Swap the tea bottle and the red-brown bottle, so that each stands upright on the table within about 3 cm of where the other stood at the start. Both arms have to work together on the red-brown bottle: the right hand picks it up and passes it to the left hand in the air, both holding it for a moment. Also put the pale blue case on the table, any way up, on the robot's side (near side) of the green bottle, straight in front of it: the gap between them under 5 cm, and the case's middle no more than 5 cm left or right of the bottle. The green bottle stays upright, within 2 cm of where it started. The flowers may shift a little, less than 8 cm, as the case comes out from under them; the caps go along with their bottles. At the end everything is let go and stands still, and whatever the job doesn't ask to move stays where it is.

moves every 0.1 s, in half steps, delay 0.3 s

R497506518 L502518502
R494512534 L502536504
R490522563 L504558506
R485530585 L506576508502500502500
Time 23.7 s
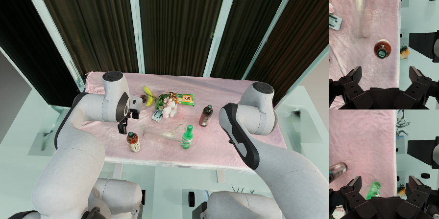C555 R582701356497600498489498401085e571613241 L457702366501600498493498400085e447614250

R481534591 L506580508
R478538597498502500500 L508572506
R476538602 L508564506
R476538604 L508556506
R476538606 L508546506
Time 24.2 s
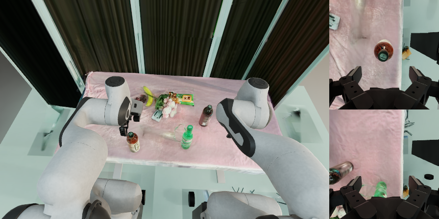C555 R581704366498600500490499400085e572610250 L457710367500600499493499400085e447612254

R476538608500502500500 L508538504
R476538608 L508532504504498500500
R476538608 L508528502
R476540608 L508524500
R478540607 L508520500
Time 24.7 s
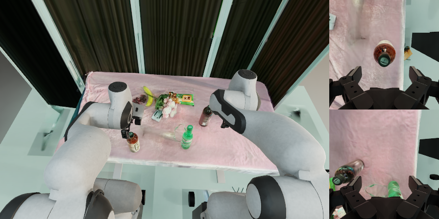C555 R578710383499600500490500400085e573606270 L457718368500600499493499400085e448611258

R480538603 L508518500
R482536595 L508516500
R483532585500504498500 L508514500
R486528573 L508514500
R489522559 L508512500
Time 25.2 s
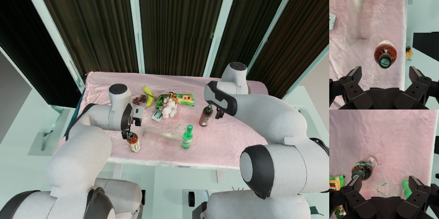C555 R575715399499600500491500400085e574607288 L457720368500600500493500400085e448610259

R493518549 L506512500
R494516542 L506508500
R496514536 L504508500
R496512532 L504508500
R496512530 L504508500
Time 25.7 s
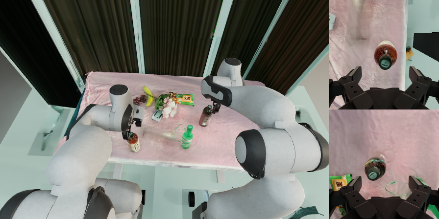C555 R573719410498600499490499401085e574610299 L458721368500600500493500400085e448610260

R496512528 L504508500
R496512526 L504508500
R497512520 L504506498
R499510516 L504504498
R499508512 L504502500
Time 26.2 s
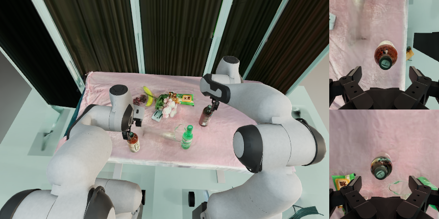C555 R572720414498600500490499401085e574611303 L458721369500600500493500400085e448610260

R500506508
R500506508
R500506506
R500506506
R500506506
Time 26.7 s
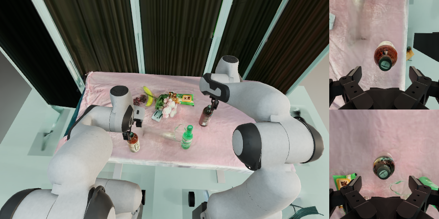C555 R572721415498600499490499401085e574612305 L458722368500600500493500400085e448610260

R500506506
R500506506
R498506506
R498504506
R498502504
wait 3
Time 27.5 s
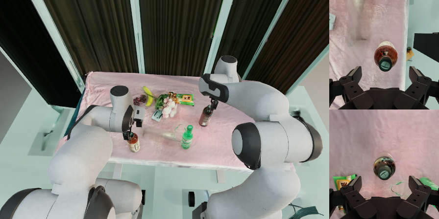C555 R572721416499600499489499401085e574612306 L458722368500600500494500400085e448610260

R502518502 L500518500
R502536500 L500536500
R502560498 L498558498
R502572496 L498568496
R502572492 L498568498
R502562492 L498560498
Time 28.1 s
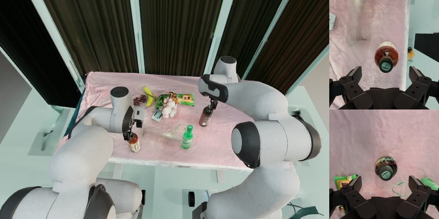C555 R572723417499600500489500401085e574613307 L458724369500600501494501400085e448610262

R502546492 L498544500
R502534492 L498534502
R502526492 L498528502
R502522492 L498524502
R501522490 L498522502
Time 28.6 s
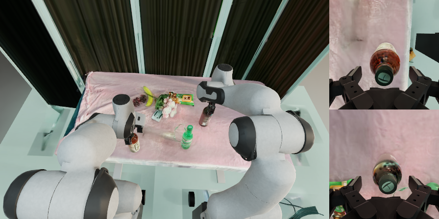C555 R572735417499600499489499401085e575616313 L458735368500600501494501400085e449608270

R501522490 L498522500
R501522490 L498520500
R501520490 L498520500
R502514492 L498514500
R502508492 L498508502
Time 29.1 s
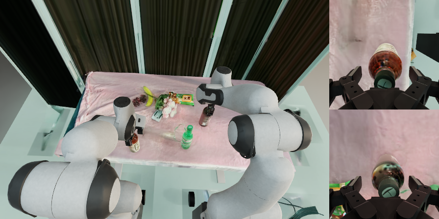C555 R572739417499600499489499401085e575617315 L458740368500600501494501400085e449607274

R502504492
R504502492
R504502492
R504502492
R504500492
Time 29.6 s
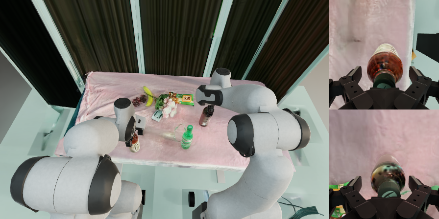C555 R572741417499600499489499401085e575617316 L458742368500600500494500400085e449607276

R504500492
R504500492
R504498492
R504498494
R504498494
R504496494
R504496494
R504496496
R504496496
R504496496
R504496496500500498460 L498500500500502500460
R504496496500500498460 L500500500500502500460
R502496496500500500460 L500500500500500500460
R502496496500500500460 L500500500500500500460
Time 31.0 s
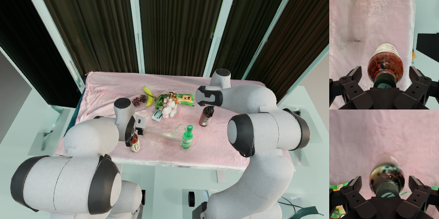C555 R572742417499600500489499401084e575617316 L458742368500600500494500400083e449606277

R502496496500500500460 L500500500500500500460
R502496496500500500460 L500502498498500500460
R502496496500500500460 L500502498498500500460
R502496496500500500460 L500502498498500500460
R502496496
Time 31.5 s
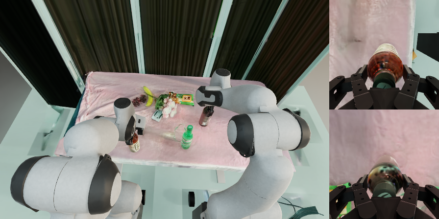C555 R572742417500600500489500401059e575617316 L458742369500600501493501400060e449606277

R502496496
R502496496
R500496496
R500484496 L500488498
R500472496 L500476498
R500444498 L500450498
R498418500 L500424498
R498408498 L500410502
R496408498 L500402506508500500490
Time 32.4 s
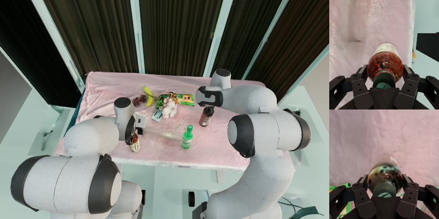C555 R572741416500600500489500401058e575617315 L458741368500600499493499400060e449607276

R496432500 L500418504508500500490
R494456502 L498438500508500500490
R494474502 L498456498506500500490
R494484504 L498466498
R494486506 L498470498
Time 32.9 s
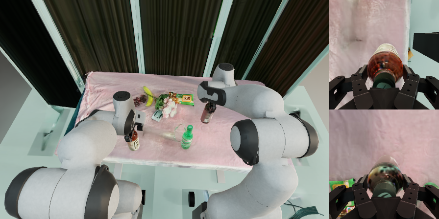C555 R573730416501600501489501401058e574614309 L458733369500600498493498400060e449607270

R494486506 L498470498
R494486506 L498470500
R496486506 L498472500506500500490
R496486508 L498474500
R496486508 L498476500
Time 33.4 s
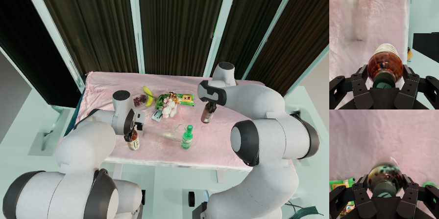C555 R572729415501600500489501401058e574613308 L458731368500600498493498400060e449608268

R496486508 L498476500
R496486508 L498478500
R496486506 L498478500
R496488506 L498478500
R496492506 L498478500
R496496502 L498478500
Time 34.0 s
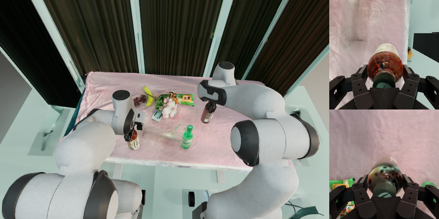C555 R573729415501600500489500401058e574613308 L458731368500600498493498400060e449608267

R496498502 L498478500
R496500502 L500484498
R496500502 L500492498
R496500502
R496500502
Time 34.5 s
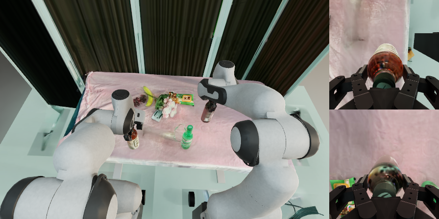C555 R573728416501600500489500401058e574613308 L458729369500600500493500400060e448608266

R496500502 L500504498
R496498502 L500504498
R496500502
R496500502
hold
hold
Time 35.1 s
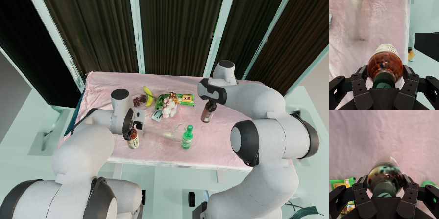C555 R572728416500600500489500401058e574613308 L458728369500600500493500400060e448609264

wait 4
R502482498 L502478502
R504462496 L502458502
R520440467 L529424514
R536424436 L556398525
R547434415 L582408537
R550450401 L601430540
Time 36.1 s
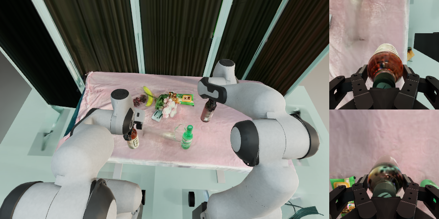C555 R572726416500600499489499401058e574613307 L458726368500600500493500400060e448609263

R548470395 L605456540
R535486414 L582480531494496500490
R531492418 L580494533494496500490
R531494420 L582502539492494500490
R535492418 L595502544494494500490
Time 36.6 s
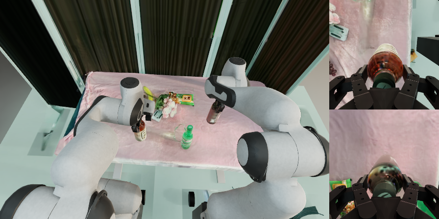C555 R579716405500600499489499401058e575609295 L471712373500600503491503400060e448610261

R532492430 L583502541494494500490
R532490432 L589502545494496500490
R532490430 L591504547496496498490
R534490426 L601504550496496498490
R528492436 L587504543496496498490
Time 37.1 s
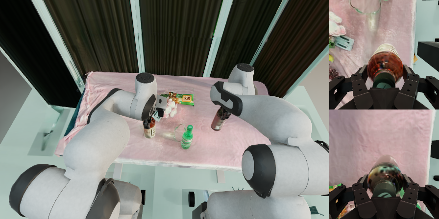C555 R584715394500600498489498401058e575607285 L484711378499600502491502400060e451608269

R530490436 L591506547496496498490
R530490436 L593506549498494498490
R532490432 L601506552498494498490
R529492440 L587508545
R529492440 L589508547
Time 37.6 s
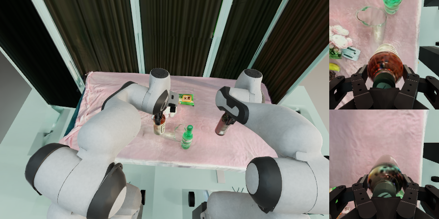C555 R589714386499600498489498401058e575606277 L497711384499600501491501400060e454606279

R529492440 L591510549
R532492436 L597508554
R529494446504500496490 L583508547
R531494446504498494490 L585510549
R531494446504498494490 L587510549
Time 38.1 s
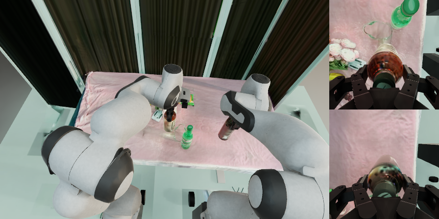C555 R592713378498600498489498401058e575606269 L512711389501600501492501400060e457607290

R533494442502498494490 L595510552
R529494450502500494490 L581510543498496504490
R527494452504500494490 L583510545496496504490
R525494454504500494490 L585510545496496506490
R527496452504498494490 L593510549496498506490
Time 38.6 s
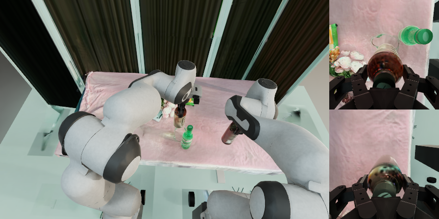C555 R596712371497600499489498401058e574607262 L526711396502600502492502400060e461608301

R524496459502498494490 L581510543496498504490
R524496461502498494490 L585512543496496504490
R522498465502498494490 L587514545498496504490
R522498465504500494490 L595512548498496506490
R520498469504500494490 L583512541498496504490
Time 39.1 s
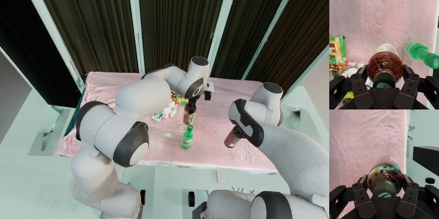C555 R599711365497600499489498401058e573608256 L540710401502600501491501400060e466612312

R520498471502500494490 L585520543498496504490
R518498473502498494490 L587530545498496504490
R518498473502498494490 L593536549498496506490
R519500475502498494490 L579534541498496504490
R517500477502500494490 L572552540498494504490
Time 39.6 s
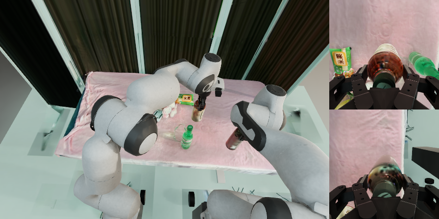C555 R600711363497600499489499401058e573609253 L553711407502600501491501400060e472618322

R517500477502500494490 L564570538498494504490
R517500477502500494490 L562584538498494506490
R517500479502500494490 L550574531498496506490
R517500479502500494490 L540582526500496506490
R515500481502498494490 L529584520500496504490
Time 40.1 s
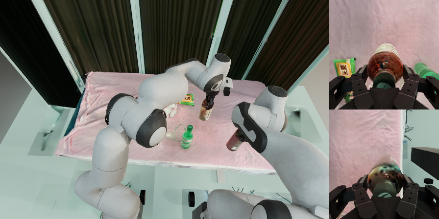C555 R601711361497600499489499401058e573609252 L565716412502600500491501400060e479626331

R515500481502498494490 L523584519502494504490
R515500483502498492490 L521580517502494504490
R515500483502500492490 L519568515504496502490
R515500483502500494490 L519558513504496502490
R513500483502500494490 L517548511504496502490
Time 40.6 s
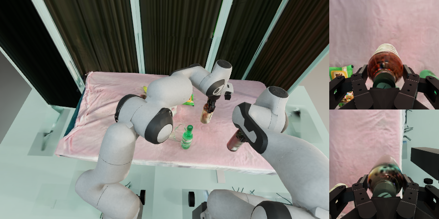C555 R601711360497600499489498401058e572609251 L570729414501600498491498400060e483634337

R513500483502500494490 L515544509504496502490
R513500483504500494490 L513540509504496502490
R513500483504500494490 L513540509504496502490
R513500483502500494490 L512542507504496504490
R513500485502500494490 L512542507504496504490
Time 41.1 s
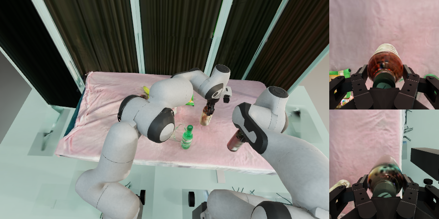C555 R601711360497600499489498401058e572609251 L570736415501600498492498400060e485637339

R513500485502500494490 L512540507504496504490
R513500485502500494490 L512532507504496502490
R513500485502500494490 L512526507504496502490
R513500485502500494490 L512522507504496502490
R513500485502500494490 L512522507504496502490
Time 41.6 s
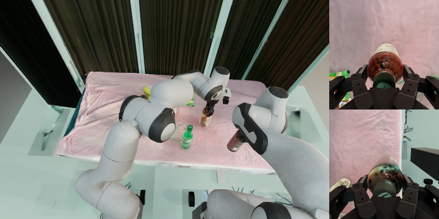C555 R601711360497600499489499401058e572609251 L570739415500600498492498400060e486638339

R511500487502500494490 L512522507504496502490
R507500490 L510522505504496502490
R504500496 L510522505504496502490
L510522505504496502490
L510522505504496502490
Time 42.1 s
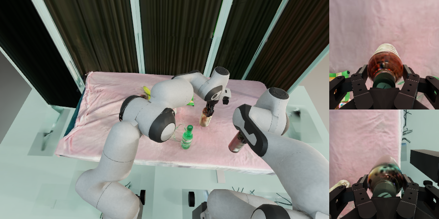C555 R603711358499600499489499401058e572610250 L571739415501600498492498400060e486639340

L510522505504496504490
L510520503
L508516504
L506510504
L504510504
